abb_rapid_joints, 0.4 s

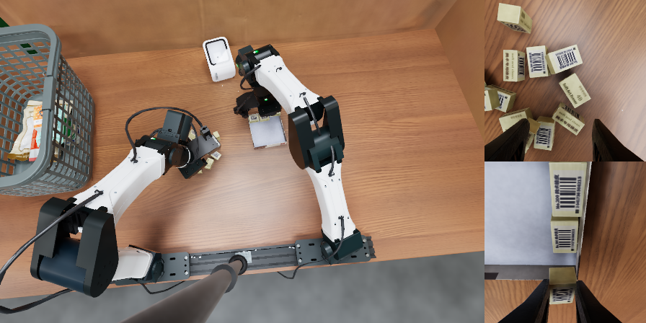R joints 21 140 122 -78 15 -72, 440 -136 54, 2 -28 -96, 100 7 0, 20. L joints -20 91 51 -33 8 37, 291 109 67, 22 -25 -94, -86 -51 -6, 48. Camera 20 -10 824, 32 -2 -95, -9 -100 -1
T_ROB_R: MoveAbsJ [20.7,140.3,121.6,-78.3,15.1,-72.1], vmax, fine, tool0;
T_ROB_R: g_MoveTo 19.5;
T_ROB_L: MoveAbsJ [-20.5,91.2,51.1,-33.5,8.0,36.8], vmax, fine, tool0;
T_ROB_L: g_MoveTo 47.6;

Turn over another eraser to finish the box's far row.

T_ROB_R: g_MoveTo 8.3;
T_ROB_L: MoveAbsJ [-21.6,95.2,54.4,-34.5,8.9,40.7], vmax, fine, tool0;
T_ROB_L: g_MoveTo 47.1;
